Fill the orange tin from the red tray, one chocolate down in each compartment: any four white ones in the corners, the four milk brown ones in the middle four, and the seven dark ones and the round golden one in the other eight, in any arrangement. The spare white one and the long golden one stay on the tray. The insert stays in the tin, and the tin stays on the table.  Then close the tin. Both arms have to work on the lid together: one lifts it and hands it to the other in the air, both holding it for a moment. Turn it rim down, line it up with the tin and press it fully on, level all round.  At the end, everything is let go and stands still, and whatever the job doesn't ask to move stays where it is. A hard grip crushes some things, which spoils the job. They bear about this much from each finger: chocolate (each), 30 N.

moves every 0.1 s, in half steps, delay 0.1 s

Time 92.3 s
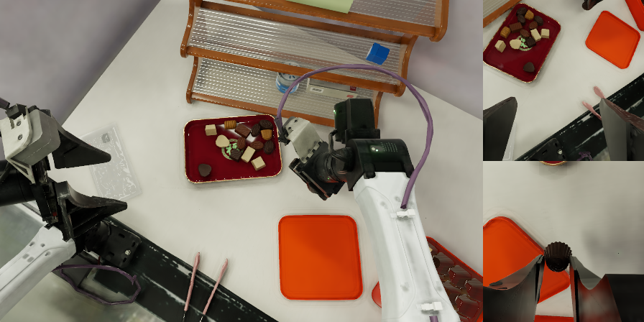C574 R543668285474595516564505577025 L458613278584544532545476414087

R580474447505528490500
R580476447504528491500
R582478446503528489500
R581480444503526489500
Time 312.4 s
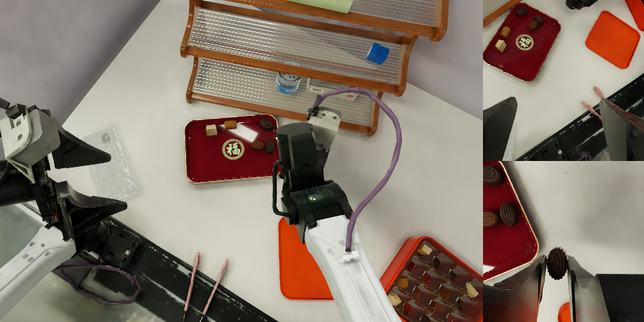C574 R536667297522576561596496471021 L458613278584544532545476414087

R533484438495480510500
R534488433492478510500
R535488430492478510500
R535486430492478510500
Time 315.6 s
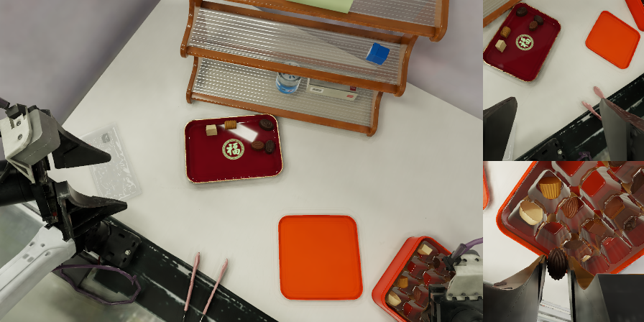C574 R594666222505595531600493505021 L458613278584544532545476414087

R485506498505490516500
R482506501505492516500
R477502504507492515500
R475500508507494515500
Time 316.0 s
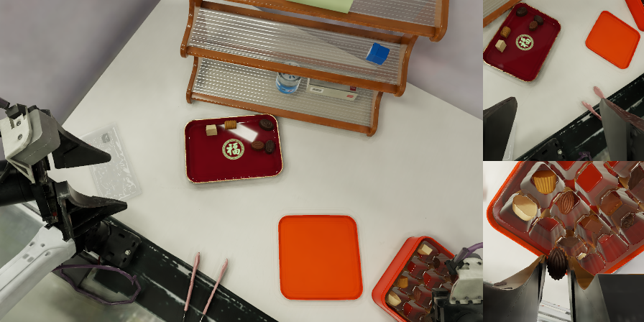C574 R596667221505595530600493507021 L458613278584544532545476414087

R473500509507494515500
R473500509507494515500
R475500508507494515500
R476500507507496515500
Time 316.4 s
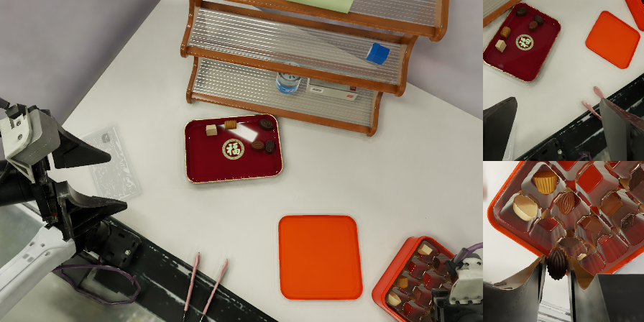C574 R596667221503595531599494508021 L458613278584544532545476414087

R480500505504496511500
R487500506502498508500
R495498503
hold
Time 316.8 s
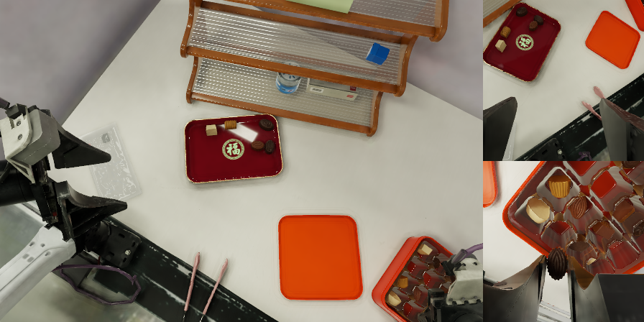C574 R593668221497595532600499509021 L458613278584544532545476414087

R504496502
R505496501
R507496503
R507496503
R507496503
R505496501
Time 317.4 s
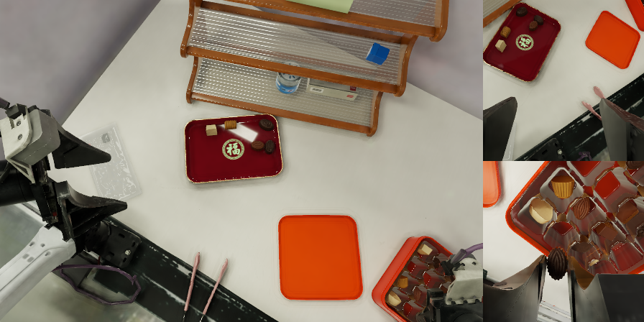C574 R592668221496595532600500510021 L458613278584544532545476414087

R503498501
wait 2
R503506501
R503512501501498497500
R503512501
R503520501
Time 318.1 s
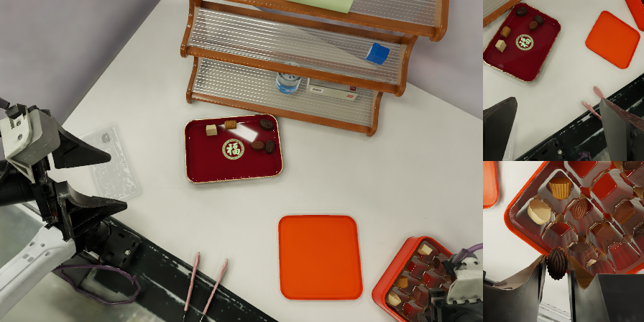C574 R593667222497594533600499510021 L458613278584544532545476414087

R499526498
R495528496
R491534493
R490536492
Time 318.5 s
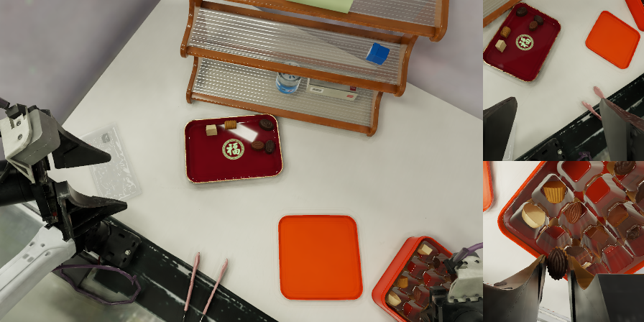C574 R594668223499594534599497510021 L458613278584544532545476414087

R490534492
R491536493
R493536492
R491534493
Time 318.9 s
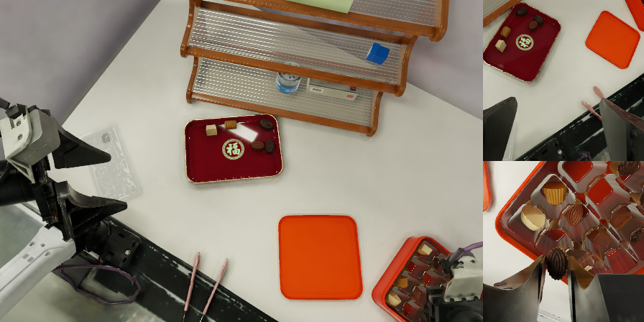C574 R594670223499594534599497510021 L458613278584544532545476414087

R490534492
R491534493
R490534492
R490536492
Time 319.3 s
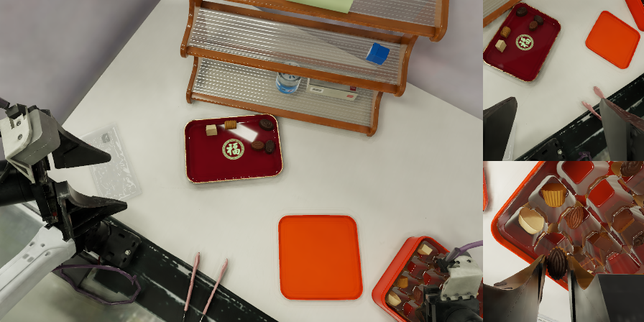C574 R594673223499594534599497510021 L458613278584544532545476414087

R490536492
R490532492
R490534492
R490534492
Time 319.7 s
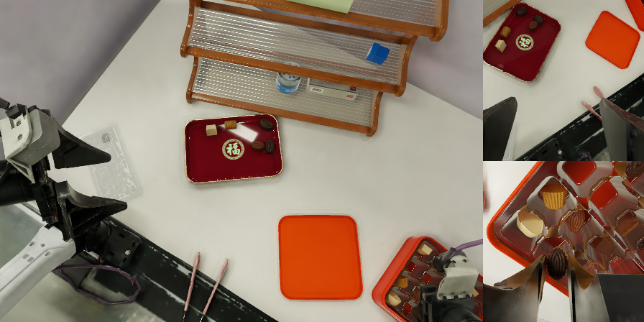C574 R594675223499594534599498510020 L458613278584544532545476414087

R490532492
R490528492
R490522492
R490520492
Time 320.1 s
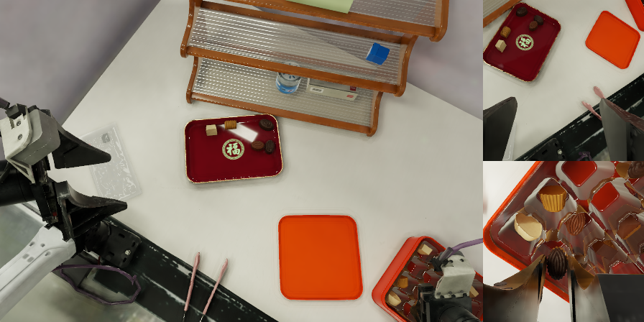C574 R594677223499594534599497510020 L458613278584544532545476414087

R489520490496498505500
R487520489496498505500
R489518490496498505500
R491510493498500504514
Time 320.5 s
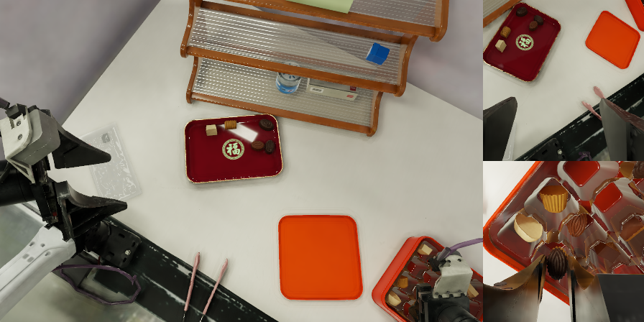C574 R594678222498594533599499511020 L458613278584544532545476414087

R499502498500500500505
R500500500
R500500500500500500494
hold
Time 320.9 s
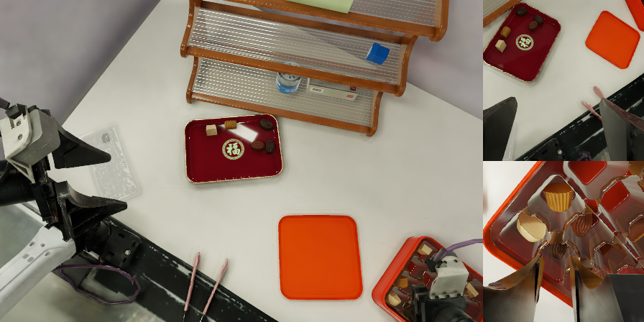C574 R593679222497594533599499511026 L458613278584544532545476414087

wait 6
R500488500
R500478500
R498466501
R501454502
